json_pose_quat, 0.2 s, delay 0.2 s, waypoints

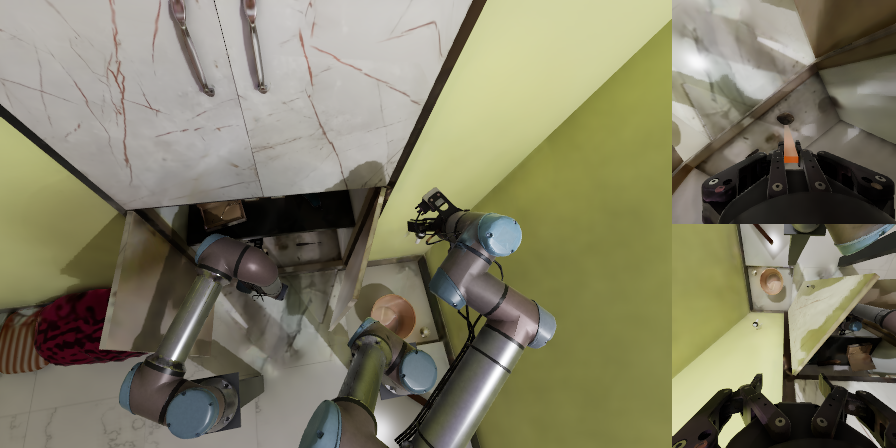R 380 -366 613, 49 1 -87, -2 100 0, 87. L 627 177 -248, 36 1 -93, 56 80 23, 20. Camera 75 6 1399, 38 -14 -92, -16 -98 9
{"right": {"position": [0.380, -0.366, 0.613], "rotation": [0.254, -0.011, 0.967, 0.001], "gripper": 0.087}, "left": {"position": [0.627, 0.177, -0.248], "rotation": [0.171, 0.309, 0.933, 0.064], "gripper": 0.020}}

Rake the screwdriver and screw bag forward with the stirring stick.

{"left": {"position": [0.625, 0.179, -0.245], "rotation": [0.167, 0.322, 0.929, 0.066], "gripper": 0.000}}
